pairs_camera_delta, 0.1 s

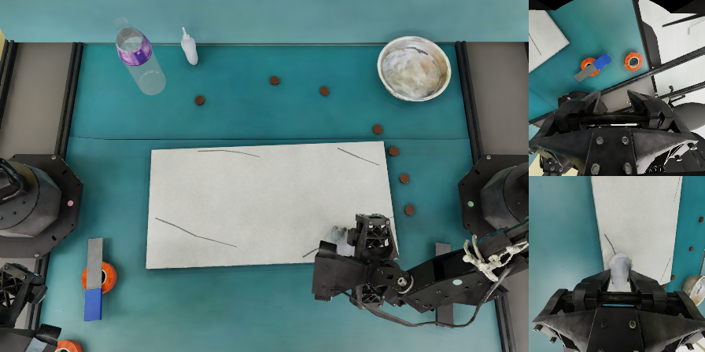R 154 129 737, -24 -13 96, 5 -99 -12, 34. L -364 216 615, 0 30 95, -43 86 -27, 61. Camera 792, -1 -29 -96

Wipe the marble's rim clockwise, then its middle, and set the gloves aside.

R: position x=-32 y=+6 z=+21 rotation rx=+0.0 ry=+2.3 rz=+0.4 grip=-34 | L: position x=+0 y=+0 z=+0 rotation rx=-0.1 ry=+0.1 rz=+0.0
